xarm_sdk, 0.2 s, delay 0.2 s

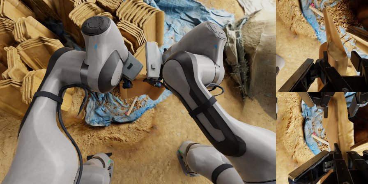R 391 -39 429, 4 49 -87, 100 -7 0, 9. L 397 37 432, 0 -16 -99, 100 0 1, 48. Camera 148 30 1015, 30 -4 -95, -13 -99 0
right.set_servo_cartesian([390.8, -38.9, 428.7, 179.9, -29.5, 85.9])
right.set_gripper_position(88)
left.set_servo_cartesian([396.8, 36.6, 431.6, 179.7, 9.3, 89.8])
left.set_gripper_position(465)

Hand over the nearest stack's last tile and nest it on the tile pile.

right.set_servo_cartesian([390.0, -36.9, 427.8, 180.1, -30.0, 85.8])
right.set_gripper_position(0)
left.set_servo_cartesian([395.4, 39.4, 462.6, 180.1, 9.7, 90.0])
left.set_gripper_position(473)
